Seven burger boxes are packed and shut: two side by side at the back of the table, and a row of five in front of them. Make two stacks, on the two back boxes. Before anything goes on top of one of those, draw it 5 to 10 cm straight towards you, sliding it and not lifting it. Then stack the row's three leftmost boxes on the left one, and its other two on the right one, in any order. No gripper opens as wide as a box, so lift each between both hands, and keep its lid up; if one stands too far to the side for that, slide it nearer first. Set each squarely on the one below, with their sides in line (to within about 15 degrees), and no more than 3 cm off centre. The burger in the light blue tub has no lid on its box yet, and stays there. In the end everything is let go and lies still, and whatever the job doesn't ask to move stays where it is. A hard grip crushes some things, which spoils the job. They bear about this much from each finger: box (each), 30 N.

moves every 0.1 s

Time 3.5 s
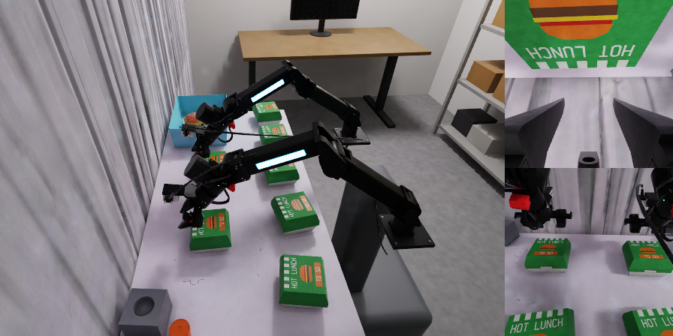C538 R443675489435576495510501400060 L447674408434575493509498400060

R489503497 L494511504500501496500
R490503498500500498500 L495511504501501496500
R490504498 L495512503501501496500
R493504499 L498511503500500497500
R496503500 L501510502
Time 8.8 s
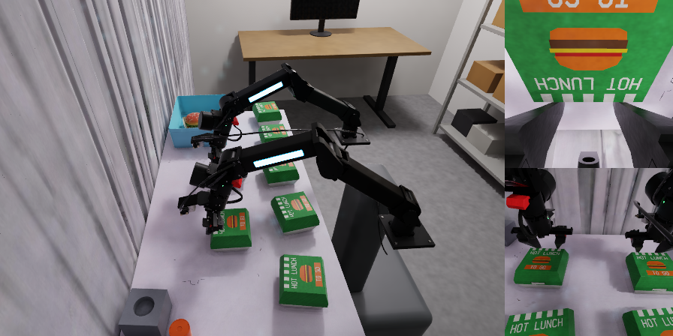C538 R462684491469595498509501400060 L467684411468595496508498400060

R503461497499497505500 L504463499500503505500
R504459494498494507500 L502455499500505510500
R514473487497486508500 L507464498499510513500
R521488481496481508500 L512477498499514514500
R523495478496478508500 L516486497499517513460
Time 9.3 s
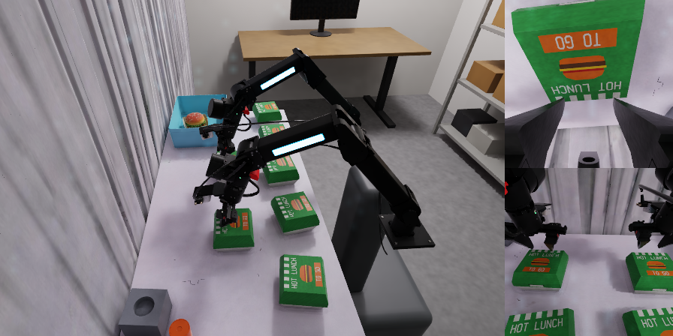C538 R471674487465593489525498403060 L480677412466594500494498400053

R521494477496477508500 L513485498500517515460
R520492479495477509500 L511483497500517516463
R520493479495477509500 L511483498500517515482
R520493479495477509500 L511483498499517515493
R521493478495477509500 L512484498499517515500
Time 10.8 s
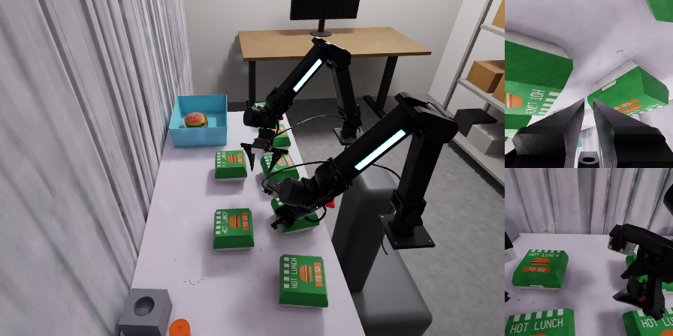C538 R510675464486580442596497472060 L522677410455582536427489433010

R527494479494477508500 L517487498499517514500
R527494479494477507500 L517487498499518514500
R526494480494478507500 L517488498499517513500
R524495483495481506500 L515489499499515512500
R521496486496484505500 L510489499499513511500
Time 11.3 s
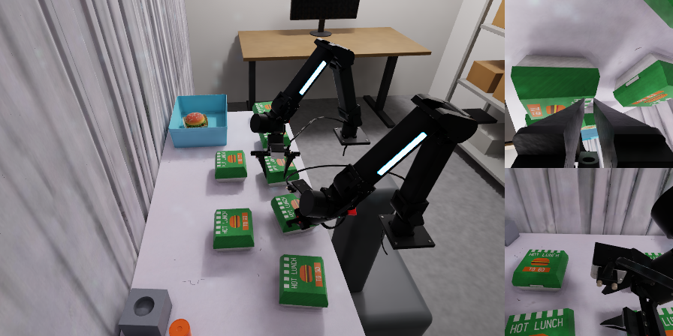C538 R522675456499576435600503503060 L535677410457577547415482451010

R516495488496487504500 L506490499499511511500
R513495490496490503500 L503490499499509510500
R511495492496492503500 L501490498499507509500
R510495493497493502500 L499490498499505508500
R508494493497493502500 L499490498499504508500
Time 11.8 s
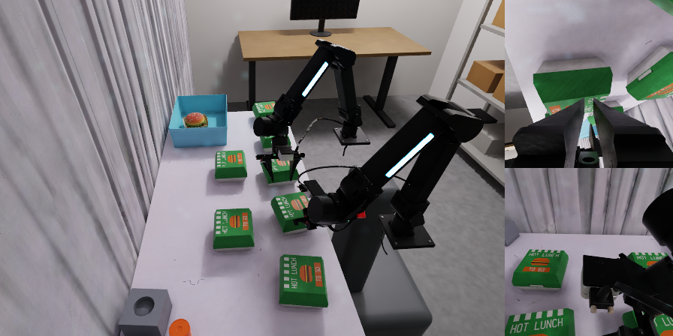C538 R527676453506575434599506516060 L541677410459575551411478461010

R508494493497494502500 L498490498499504508500
R507494493496494503500 L498490498500504508500
R506494493496495503500 L497491498500504507500
R504494495497496502500 L495491498499503507500
R501494496497498502500 L492491498499502507500
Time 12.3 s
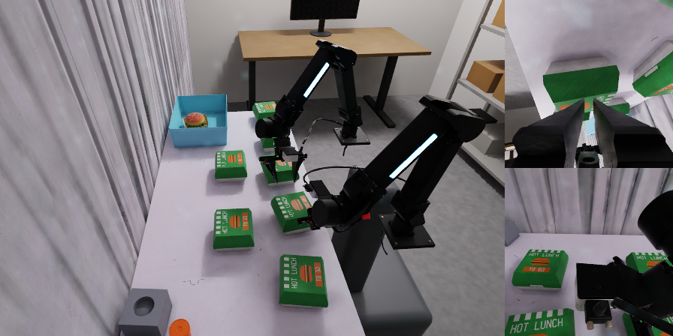C538 R530676452509574434597507522060 L543676410460575553409476466010

R500494497497498502500 L491491498499501506500
R500494497497499501500 L491491498500500506500
R500494497497499501500 L490491498500500506500
R500494497 L490491498499500506500
R500496498 L492492498499500505500
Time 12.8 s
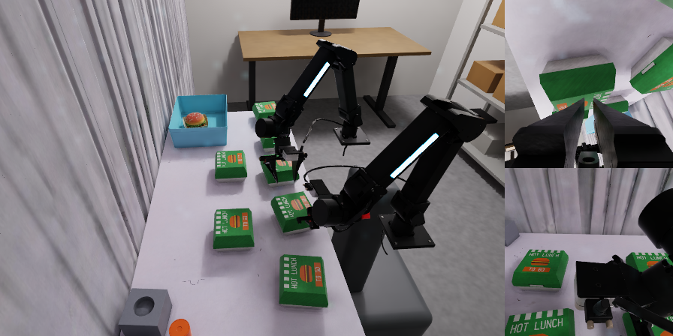C538 R530675451509573433597508522060 L542675409458573553410473466010

R500497499 L494495498499500503500
R500499499 L497497499
L498499500
hold
hold
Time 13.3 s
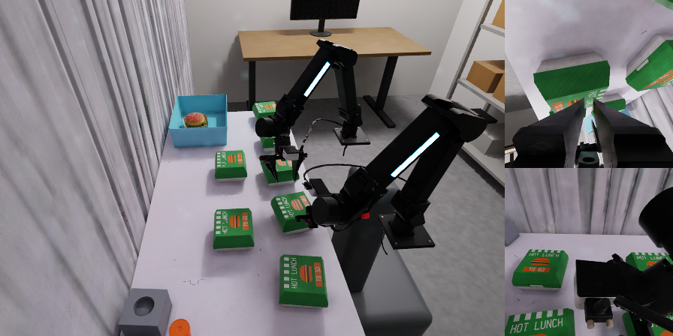C538 R530674451509573432597509523060 L541674409456573553410471466010

hold
hold
R501514497 L501514500
R501528495 L502528500
R502539494 L502537500
R501538494 L500536500
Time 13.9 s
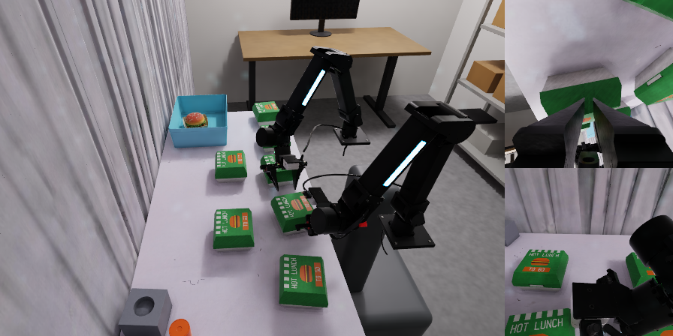C538 R531684449510573432597509524060 L542685409458573553410473466010

R500533490499500501500 L498532504501500503500
R501529488 L497529507501501503500
R502514486497499501500 L494514514503502503500
R504502485496498500500 L494502519504502503500
R505494483494497500500 L494496522506502503500
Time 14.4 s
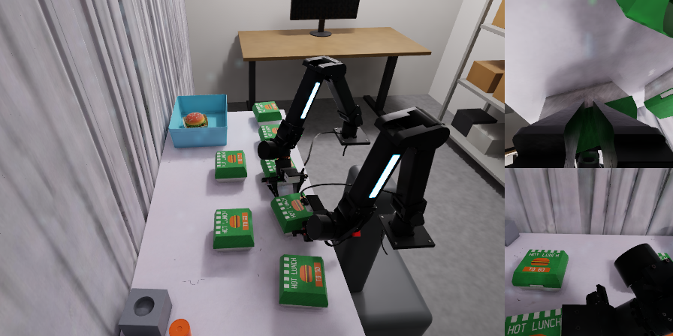C538 R532693445510571431597510524060 L540694413456571555410470467010

R507491481493496499500 L496495524507503502500
R505480480492495500500 L496484524508504502500
R506470479491495500500 L498474524509505502500
R506459478490494499500 L499465523510506502500
R507455478490494499500 L500460523511507501500
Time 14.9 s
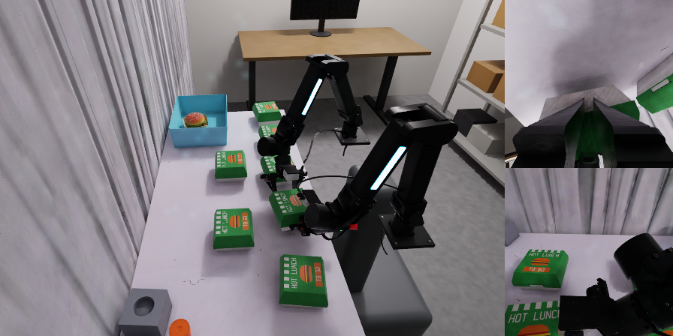C538 R530688445508573432597510522060 L537688414454573551412468465010

R509465479490493498500 L503470524512507501500
R511476480490493498500 L505482525513508501500
R512483480490493498500 L505488525512508501500
R511483480490493499500 L504488524512508502500
R510483479489493499500 L504487524512508502500
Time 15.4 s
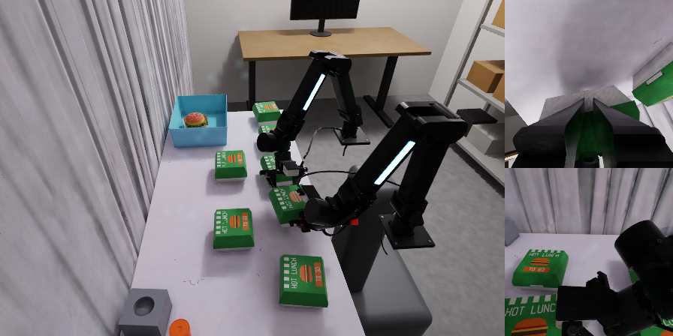C538 R530685445508573432597510522060 L537685414454573551412469465010

R510483479489493499500 L504487524512508502500
R510482479489493499500 L504488524512508502500
R510482479489493499500 L504487524512508502500
R502473474488494499500 L494478519512509502500
R493464468487495499500 L484469514513511502500
R488457464486497499500 L478463511513512503500
R490458465487497497500 L480463513514512502500
R491461466487496496500 L481466514514512501500
